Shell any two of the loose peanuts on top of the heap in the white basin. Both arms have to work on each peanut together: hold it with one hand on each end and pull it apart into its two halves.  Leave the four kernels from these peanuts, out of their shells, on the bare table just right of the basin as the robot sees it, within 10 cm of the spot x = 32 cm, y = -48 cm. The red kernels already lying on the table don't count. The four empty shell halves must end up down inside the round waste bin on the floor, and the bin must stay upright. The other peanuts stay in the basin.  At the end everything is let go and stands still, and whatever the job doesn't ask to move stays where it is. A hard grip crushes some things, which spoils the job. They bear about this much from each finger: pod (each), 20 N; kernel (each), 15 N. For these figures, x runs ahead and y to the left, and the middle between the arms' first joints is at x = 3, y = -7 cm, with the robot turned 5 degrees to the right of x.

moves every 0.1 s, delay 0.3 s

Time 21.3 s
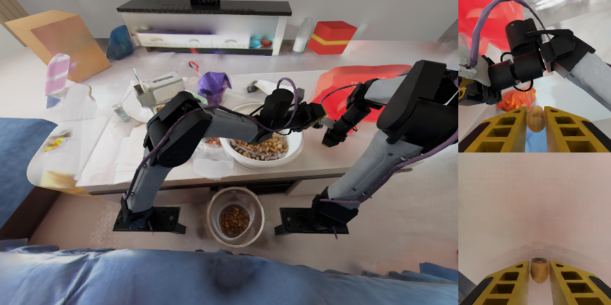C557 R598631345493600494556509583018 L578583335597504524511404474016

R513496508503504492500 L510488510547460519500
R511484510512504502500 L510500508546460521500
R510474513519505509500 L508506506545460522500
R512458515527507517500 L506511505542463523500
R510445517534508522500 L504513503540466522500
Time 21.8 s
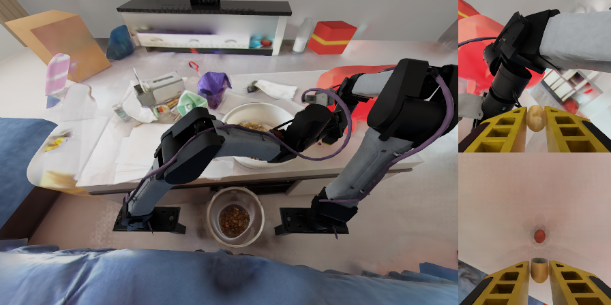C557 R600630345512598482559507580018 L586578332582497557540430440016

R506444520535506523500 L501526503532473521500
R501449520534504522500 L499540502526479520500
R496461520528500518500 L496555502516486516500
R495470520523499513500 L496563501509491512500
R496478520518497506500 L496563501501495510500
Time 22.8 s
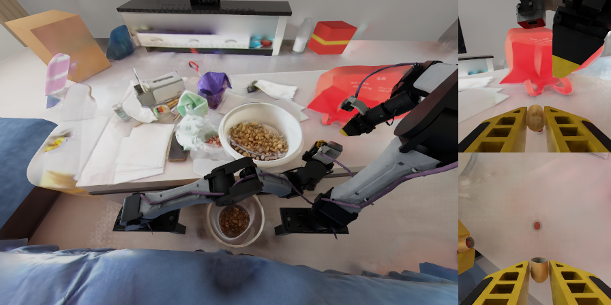C557 R605609344471594519572508569018 L591615333553482583584499446016

R507490515510499495500 L500506501470499518500
R507492513508499495500 L500500500471499518500
R506496510506500496500 L499499498475499515500
R504500506503500498500 L495502498479499515500
R502501503 L490501500486499512500
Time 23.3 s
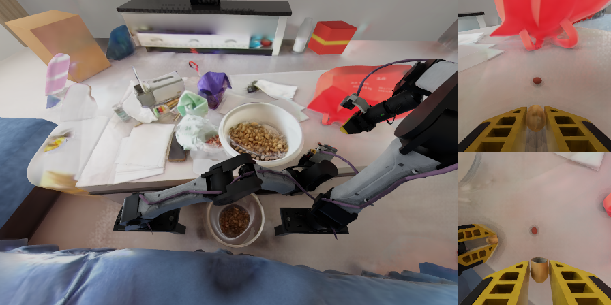C557 R605607346471592525571504571018 L592633332552520583584501446016

L488502502492499510500
R500502499 L487493503498499508500
R499502499 L490467504503499502500
R499502499 L491438506507499497500
R499502499 L493409508511499492500
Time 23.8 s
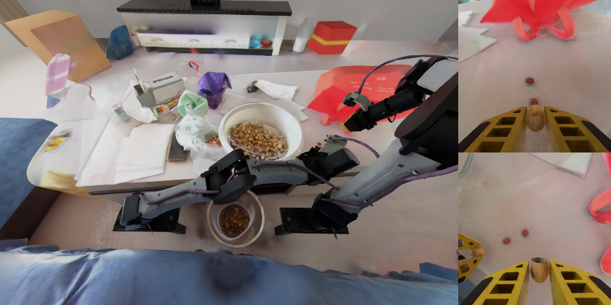C557 R606606348473592529570498571018 L593629330550539577584498446016

R500502499 L495396511514498488500
R500502499 L494398513515498487500
R500502499 L493423512512498490500
R499502499 L492447511510498494500
R499502499 L492468510506497498500
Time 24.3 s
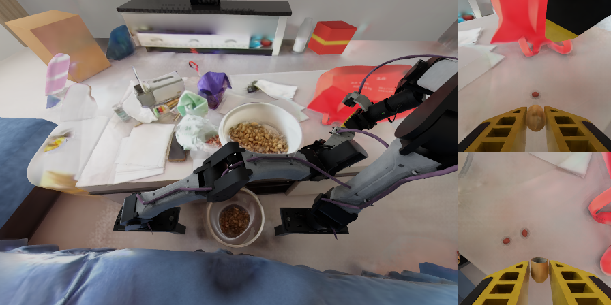C557 R606606348473592529570498571018 L591617331551535578584501445016

R499502499 L492478509504497499500
R500502499 L493480507503497499500
R500502499 L494480507503498499500
R500502499 L494480507502498499500
R500502499 L494480507502498498500
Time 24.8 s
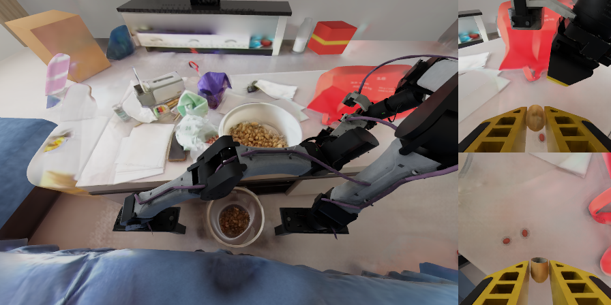C557 R606606348473592529570498571018 L591601333553523581584500445016

L494480506502498498500
L495482503502498498500
L497487501
L499496499
L501504498
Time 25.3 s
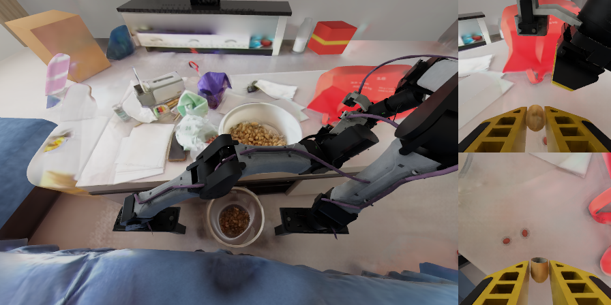C557 R606606348473592529570498571018 L590598335552522582584500446016

L501507498
L501507498
L502507498
L502505498
L502504498
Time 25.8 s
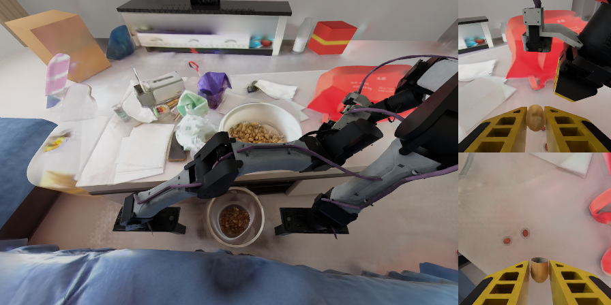C557 R606606348473592529570498571018 L589594335552520583585499447016

L501504499
L501504500
L501504500
L501504500
L501504500
L501504500
L501504500
L501504500
L501504500
L498503497499502501500
L495502495498503502500
L488499489496506503500
L482487483495509502500
R499499499 L472467475493513501500
R497498498 L467453470492516499500
R490494492499502499500 L458454462490519500500
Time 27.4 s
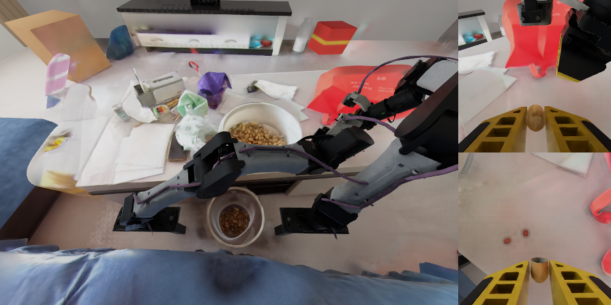C557 R606606348473592528570499571018 L587603334552527581583506445016

R484489486499503499500 L452464456488521503500
R474479477499506497500 L444481450487523508500
R465467473501507495500 L440491447487524512500
R454463465501506495500 L435500443487525515500
R449465460499506496500 L432504440487526517500
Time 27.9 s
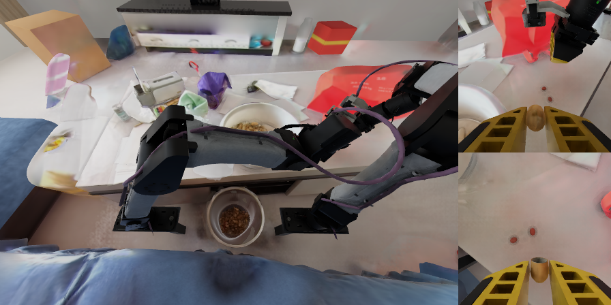C557 R604608345471592526572502570018 L572594323562537569573505432016

R446475455497503496500 L430513441488525519500
R445482452496500497500 L428521444488524520500
R444491449496495497500 L427534450489521522500
R444495449497492497500 L426543454489519524500
R445498450497490497500 L426552459490517526500
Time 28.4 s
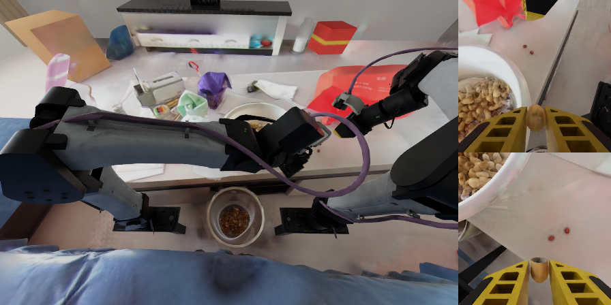C557 R584595331478594527574498567018 L544593301569560540548503412016

R447499451497490497500 L426557463491515527500
R456500458497492497500 L430557468492513526500
R464500464498495497500 L435555472493511524500
R477500475498499498500 L445545477494509519500
R485500483 L453536480495508516500
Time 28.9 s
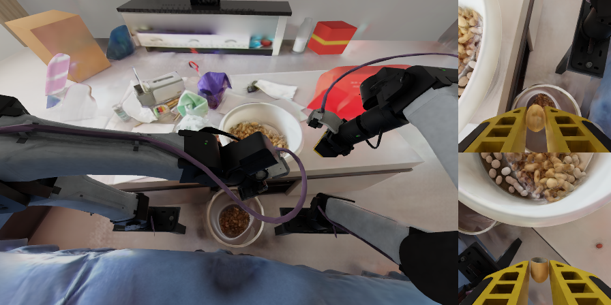C557 R559594311477595520560498580018 L515611285553583519528504404016

R494500492500504499500 L466524485496506511500
R498500497501504499500 L474516488496505507500
R501499500502503499500 L482509491497503504500
R501499501503502499500 L487505493498502502500
R501499501503501499500 L490501495
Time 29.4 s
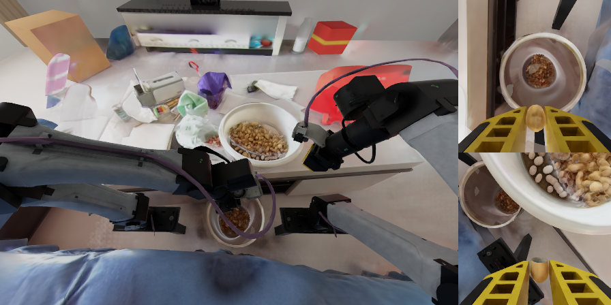C557 R550594301477596513555502583018 L497627278533594511519505402016

R500498501503501500500 L491500495
R500498502503500500500 L491501496
R500499503 L491501496
R500499503 L493501496
R500499503 L495500497
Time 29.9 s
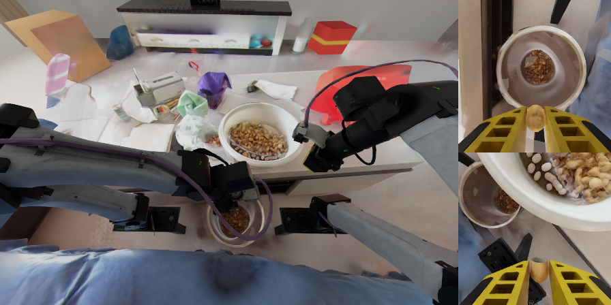C557 R550594301478597514557501582018 L495628277531595509517504402016

L497501498
L498501499
hold
hold
hold
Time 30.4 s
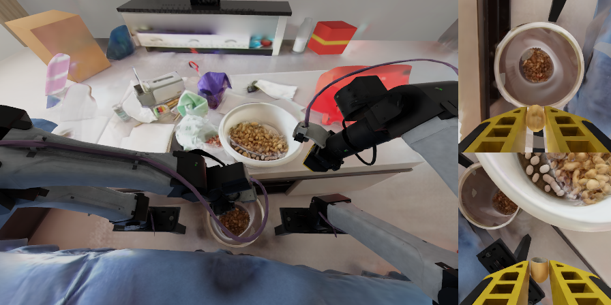C557 R550594301478596515557500582018 L493628276531595508516503401016

L500507500500500502500
L501514499499500503500
L501532497499500506500
L503548496499501508500
L505567494499501510500
L509577495499500510500
L512585496499499507500
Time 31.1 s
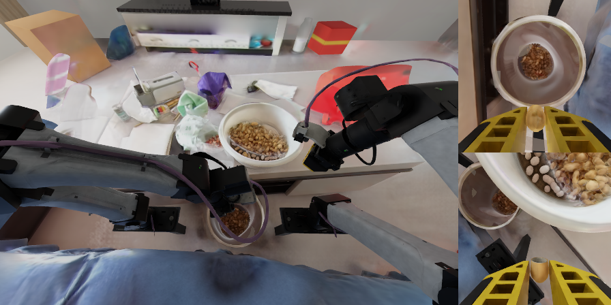C557 R550594302478596516557499582018 L492633276526596507515503401016

L515588497500498504500
L516588499
L518587500501498496500
L520585502501498493500
L524584503501498491500
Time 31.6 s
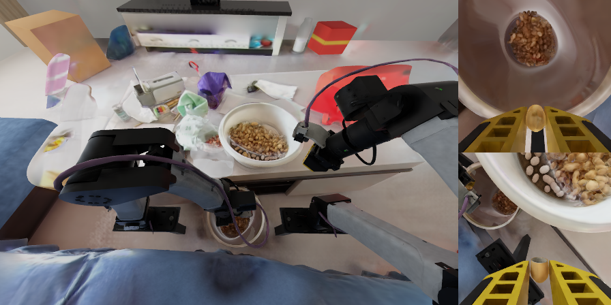C557 R550594302478596516557499582018 L488663273506600504512503401016

L525579503501497490500
L522575503501497490500
L518565503501498492500
L513558502501498494500
L509545502500498495500
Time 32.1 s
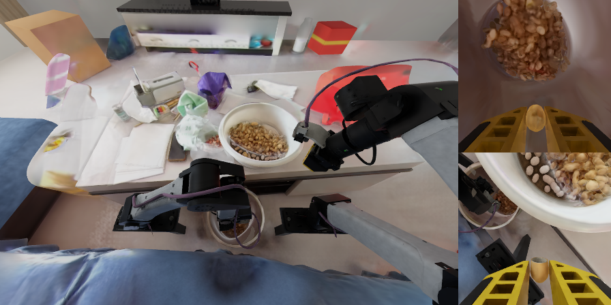C557 R550594302478596516557499582018 L488699272503600504512503401016

L505536502500498497500
L500525501
L498520501
L496514501
L494511501
